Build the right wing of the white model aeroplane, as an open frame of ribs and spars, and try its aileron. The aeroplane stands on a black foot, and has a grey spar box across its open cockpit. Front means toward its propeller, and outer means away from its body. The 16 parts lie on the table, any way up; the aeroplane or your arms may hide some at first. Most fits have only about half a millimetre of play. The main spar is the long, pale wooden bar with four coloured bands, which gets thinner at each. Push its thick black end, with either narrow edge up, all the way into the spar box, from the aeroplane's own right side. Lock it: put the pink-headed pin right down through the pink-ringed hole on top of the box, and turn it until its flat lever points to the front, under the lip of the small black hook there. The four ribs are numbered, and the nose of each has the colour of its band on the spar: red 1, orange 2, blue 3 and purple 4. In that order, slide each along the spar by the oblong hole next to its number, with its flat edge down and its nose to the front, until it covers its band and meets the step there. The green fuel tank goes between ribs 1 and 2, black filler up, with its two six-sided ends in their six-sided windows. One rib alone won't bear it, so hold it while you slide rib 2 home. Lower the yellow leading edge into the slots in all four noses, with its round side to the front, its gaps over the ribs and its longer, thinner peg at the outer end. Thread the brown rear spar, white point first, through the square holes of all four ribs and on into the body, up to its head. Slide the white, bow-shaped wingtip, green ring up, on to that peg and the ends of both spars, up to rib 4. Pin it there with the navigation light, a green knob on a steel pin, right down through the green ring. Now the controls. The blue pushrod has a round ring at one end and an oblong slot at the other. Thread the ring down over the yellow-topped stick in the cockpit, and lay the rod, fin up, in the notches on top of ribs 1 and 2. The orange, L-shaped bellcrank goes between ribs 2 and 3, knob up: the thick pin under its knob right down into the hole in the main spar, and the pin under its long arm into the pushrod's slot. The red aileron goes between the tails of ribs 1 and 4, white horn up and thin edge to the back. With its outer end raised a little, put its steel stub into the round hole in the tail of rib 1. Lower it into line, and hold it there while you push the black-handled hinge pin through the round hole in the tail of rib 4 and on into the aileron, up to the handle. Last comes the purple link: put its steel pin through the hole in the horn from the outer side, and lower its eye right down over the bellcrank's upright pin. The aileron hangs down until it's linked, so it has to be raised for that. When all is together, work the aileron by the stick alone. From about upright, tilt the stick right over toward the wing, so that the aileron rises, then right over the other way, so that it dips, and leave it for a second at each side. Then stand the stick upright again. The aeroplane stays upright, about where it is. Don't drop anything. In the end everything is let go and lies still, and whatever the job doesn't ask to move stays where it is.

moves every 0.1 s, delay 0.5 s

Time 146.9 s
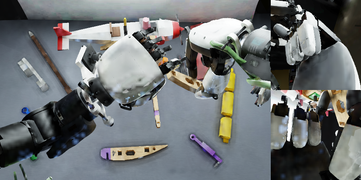C564 R526631322441576472519479404031 L510620321580561502557424530021

hold
L507506501
L512512502499499501500
L516513500
L515512499
L512508499
L509506499
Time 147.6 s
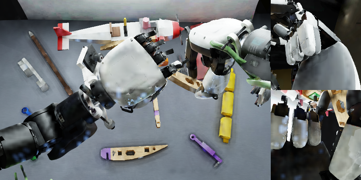C564 R526631322441576472519479404031 L510620320579561502558423528021

L505504500
L502502500
hold
hold
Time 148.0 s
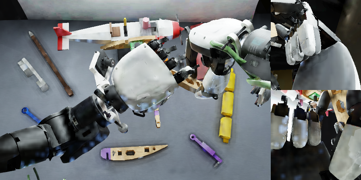C564 R526631322441576472519479404031 L515624320579562502559424528021

hold
L500499501499499500476
L500499500499500500476
L500499499500500500489
